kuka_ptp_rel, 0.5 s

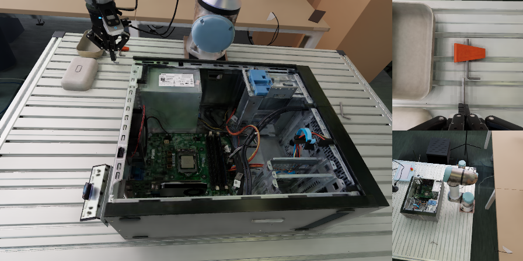R joints -6 -95 145 -140 -91 -96, 323 99 30, 0 0 -100, -100 -1 0, 2. Camera 129 734 483, -12 -59 -80, -99 6 10

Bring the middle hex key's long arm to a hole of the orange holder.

PTP_REL {A1 -2.95, A2 1.50, A3 1.26, A4 -2.78, A5 -0.02, A6 -2.95}
GRIP(0.0)
